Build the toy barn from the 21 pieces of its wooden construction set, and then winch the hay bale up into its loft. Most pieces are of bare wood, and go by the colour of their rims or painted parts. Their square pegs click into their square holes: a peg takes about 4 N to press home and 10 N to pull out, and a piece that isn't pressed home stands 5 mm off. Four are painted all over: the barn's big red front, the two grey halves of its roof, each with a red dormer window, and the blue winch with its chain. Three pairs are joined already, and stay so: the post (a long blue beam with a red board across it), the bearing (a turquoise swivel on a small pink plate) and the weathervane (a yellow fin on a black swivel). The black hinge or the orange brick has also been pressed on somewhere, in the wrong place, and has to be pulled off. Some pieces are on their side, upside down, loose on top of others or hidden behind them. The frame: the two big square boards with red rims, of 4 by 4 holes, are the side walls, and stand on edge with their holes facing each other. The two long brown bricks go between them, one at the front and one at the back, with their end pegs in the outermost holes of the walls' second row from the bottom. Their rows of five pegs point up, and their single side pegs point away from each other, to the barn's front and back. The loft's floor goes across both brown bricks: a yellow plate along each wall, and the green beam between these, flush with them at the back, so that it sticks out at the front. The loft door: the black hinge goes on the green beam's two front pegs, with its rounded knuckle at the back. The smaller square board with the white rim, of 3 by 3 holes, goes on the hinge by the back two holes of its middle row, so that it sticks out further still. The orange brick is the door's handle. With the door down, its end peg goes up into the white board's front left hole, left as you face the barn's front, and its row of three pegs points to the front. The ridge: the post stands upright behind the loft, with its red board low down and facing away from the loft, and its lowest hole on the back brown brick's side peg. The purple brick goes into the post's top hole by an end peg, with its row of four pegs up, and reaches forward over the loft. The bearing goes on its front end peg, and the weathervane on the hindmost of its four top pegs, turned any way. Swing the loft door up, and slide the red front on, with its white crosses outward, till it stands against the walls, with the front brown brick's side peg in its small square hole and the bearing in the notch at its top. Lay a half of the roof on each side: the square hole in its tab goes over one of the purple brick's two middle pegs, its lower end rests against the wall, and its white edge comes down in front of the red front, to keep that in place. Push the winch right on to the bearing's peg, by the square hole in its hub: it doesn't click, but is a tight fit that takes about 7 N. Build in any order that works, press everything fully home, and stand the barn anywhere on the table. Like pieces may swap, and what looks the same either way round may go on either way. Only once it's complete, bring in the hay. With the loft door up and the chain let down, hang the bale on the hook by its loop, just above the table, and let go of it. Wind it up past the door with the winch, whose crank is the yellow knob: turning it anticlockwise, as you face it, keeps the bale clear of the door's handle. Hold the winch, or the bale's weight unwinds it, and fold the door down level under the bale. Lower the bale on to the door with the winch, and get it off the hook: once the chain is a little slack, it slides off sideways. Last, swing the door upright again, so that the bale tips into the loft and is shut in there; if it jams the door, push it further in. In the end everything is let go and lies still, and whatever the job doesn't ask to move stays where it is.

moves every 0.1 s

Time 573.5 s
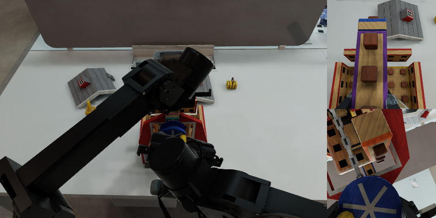C550 R499617327484546587407463502059 L502617358504571571600497498031

R515492513505509500490 L508519467484510503490
R515492513505509500490 L508519467484510503490
R516492513505509500490 L508519467485510503490
R516492513505509500490 L508519467485510503490
R515492513505509500490 L508519467485510503490
